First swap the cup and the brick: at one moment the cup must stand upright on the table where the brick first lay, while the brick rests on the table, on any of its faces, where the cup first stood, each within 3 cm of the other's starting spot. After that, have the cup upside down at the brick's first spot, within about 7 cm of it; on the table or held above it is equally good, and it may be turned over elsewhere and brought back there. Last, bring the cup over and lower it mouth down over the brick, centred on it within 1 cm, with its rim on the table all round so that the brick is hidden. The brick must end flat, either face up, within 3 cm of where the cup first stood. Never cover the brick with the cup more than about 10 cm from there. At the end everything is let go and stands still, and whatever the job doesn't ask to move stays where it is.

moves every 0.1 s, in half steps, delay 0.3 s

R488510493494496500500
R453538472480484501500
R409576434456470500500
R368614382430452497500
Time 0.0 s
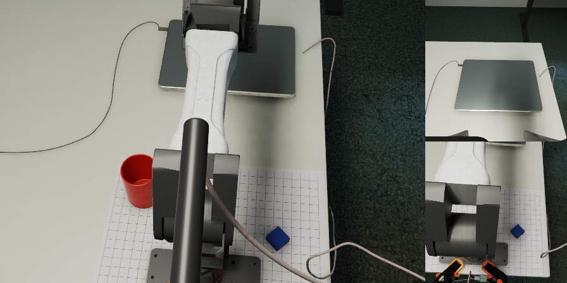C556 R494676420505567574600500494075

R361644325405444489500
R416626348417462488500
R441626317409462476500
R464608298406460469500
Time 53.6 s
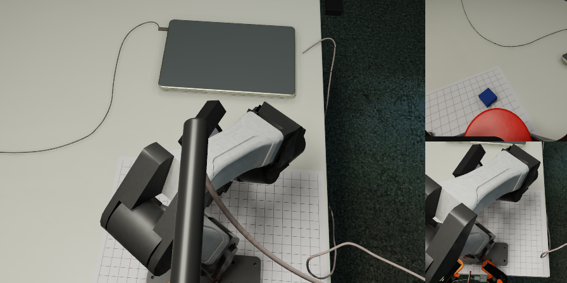C556 R480712369429560537547501588064

R443508531497516510490
R448508533497518510490
R456510534496520508490
R464510534496520506490
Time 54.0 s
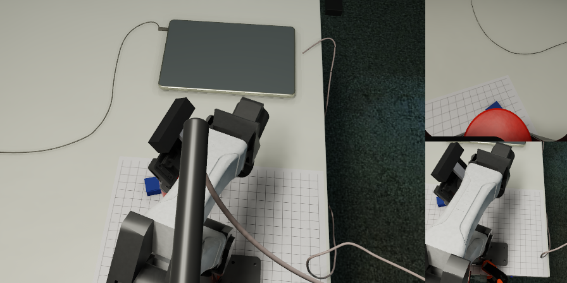C556 R472712370429562534542499591064

R470510532498520504490
R479510529498518504490
R485510525500516504490
R495510520500516502490
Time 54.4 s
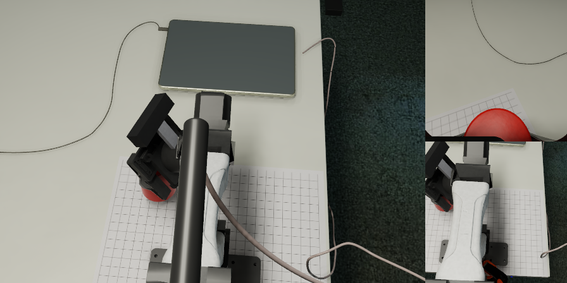C556 R461712372428561533542501591064

R499510514500512502490
R500516510500510502490
R500522508502506502490
R500528506
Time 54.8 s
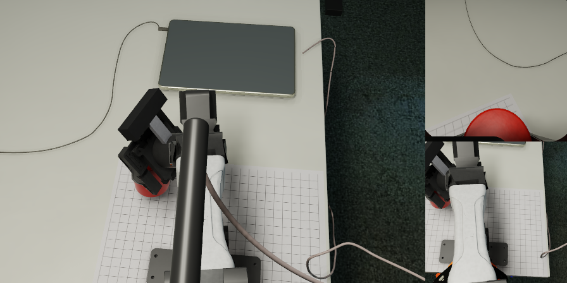C556 R459712374429561536546502589064

R500530506
R500530506
R500530508
R500526508
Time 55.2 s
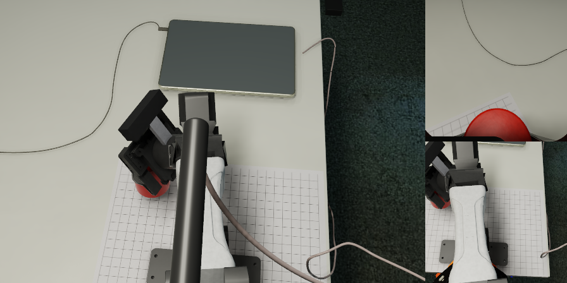C556 R459713374430561537548502588064

R500524508
R500526508
R500526508
R500526506
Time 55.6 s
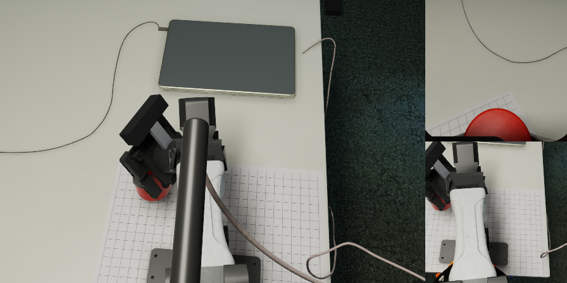C556 R459716375430561537548502588064

R500524508
R500522506
R500518504
R500516504
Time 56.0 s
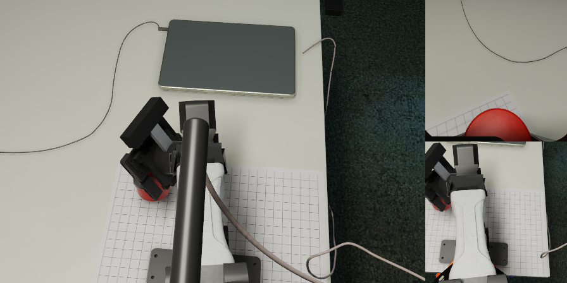C556 R459718375430561538548501588064

R500514504
R500516504
R500516502
R500514502
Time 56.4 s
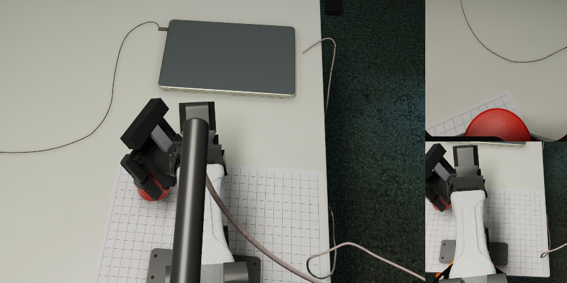C556 R459718375430560538548500588064

R500506502
hold
hold
hold
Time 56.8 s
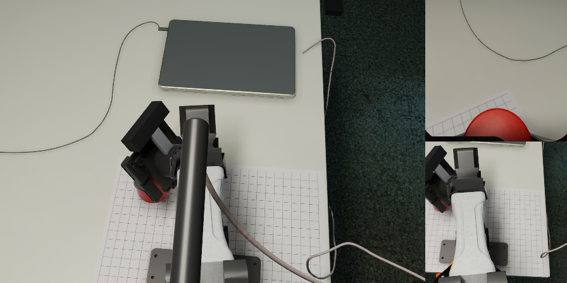C556 R459720375430560539548500587064

hold
hold
hold
hold
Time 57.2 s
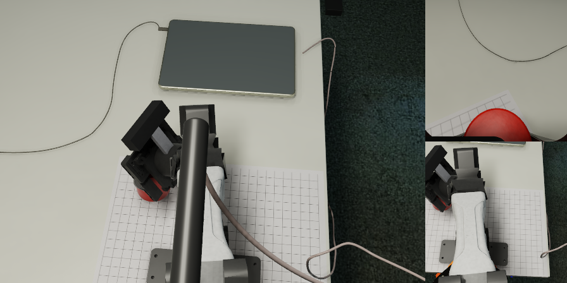C556 R459720376430560539549500587064

R500500498498500500514
R500500498498500500512
R500500498498500500511
hold
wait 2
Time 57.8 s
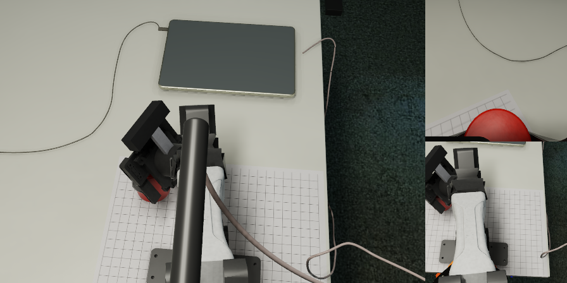C556 R459720376430560539549500587074

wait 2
R504500496498504500500
R510498494498506498500
R515498489498510498500
R521500485496512496500
R525498481496514494500
R525500477494514494500
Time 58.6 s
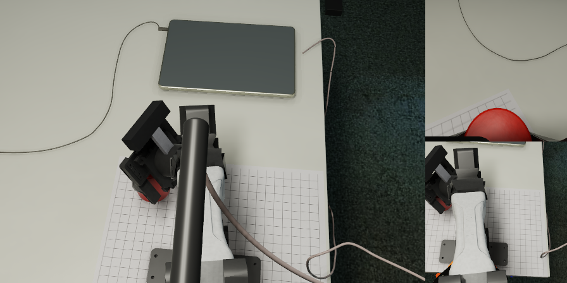C556 R459721375430560539550501587074

R527502475492516494500
R527500473492516494500
R525472473487512487500
R523444475485506481500
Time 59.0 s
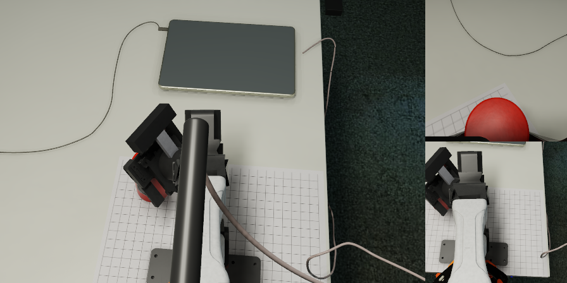C556 R462720374434561544556501583074

R523416481485504477500
R523410481483502475500
R519450475481502481500
R515484473483502487500
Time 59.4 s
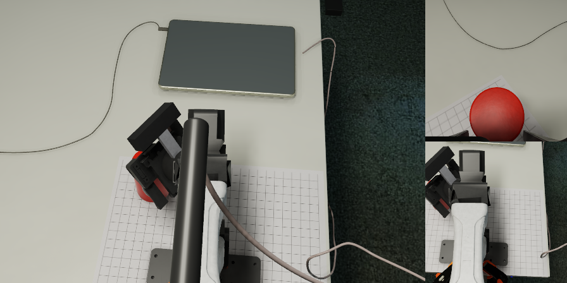C556 R466714372440566545561500580074

R511506475486502493500
R505506480490500495500
R503500490494500496500
R502496494
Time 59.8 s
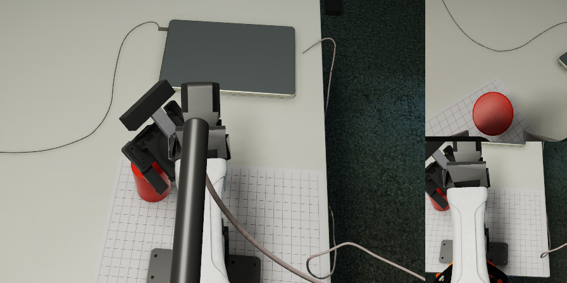C556 R468705371446573543561499579074

R502494496
R500492500
R500492502
R498496502
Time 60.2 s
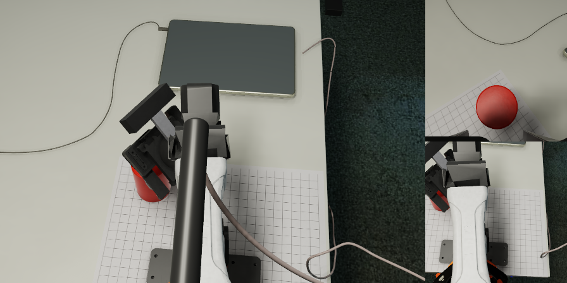C556 R468707369448575540562501579074

hold
hold
hold
hold
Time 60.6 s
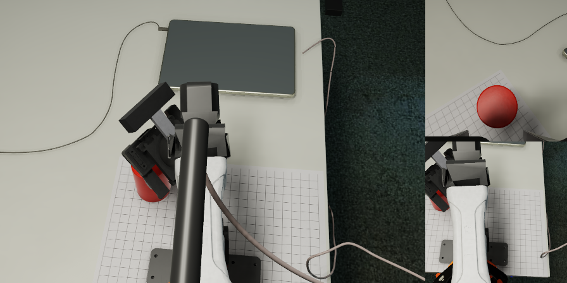C556 R468706369448575540561501579074

hold
hold
hold
hold
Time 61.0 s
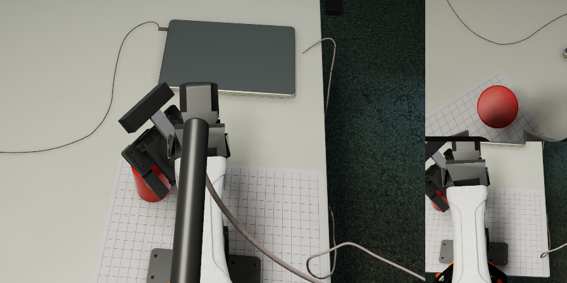C556 R468706368448576539561501579074

hold
hold
hold
hold
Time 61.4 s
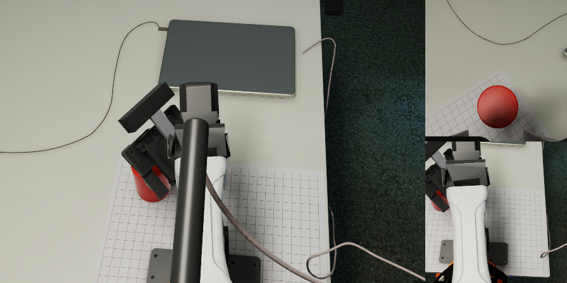C556 R468706368448576539561501579074

hold
hold
hold
hold
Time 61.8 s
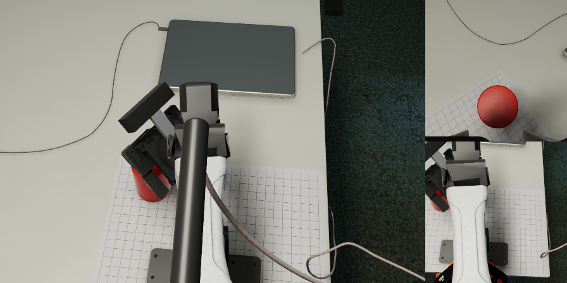C556 R468706368448576539561501579074

done
